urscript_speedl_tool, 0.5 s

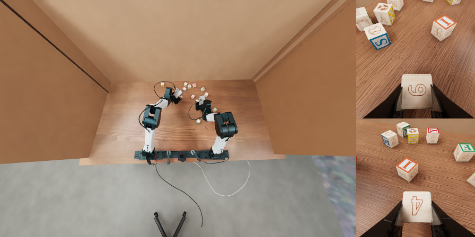R 196 859 456, -25 52 82, 96 0 29, 31. L 29 872 509, 68 59 43, 56 -3 -83, 29. Camera 906, 1 95 32, 100 -1 0

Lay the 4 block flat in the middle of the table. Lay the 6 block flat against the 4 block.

speedl(in_tool([0.006, -0.106, -0.017, 0.55, 0.05, -0.39]), a=5) # right
rq_move(212) # right
speedl(in_tool([-0.035, 0.062, -0.039, -0.52, 0.01, 0.41]), a=5) # left
rq_move(211) # left
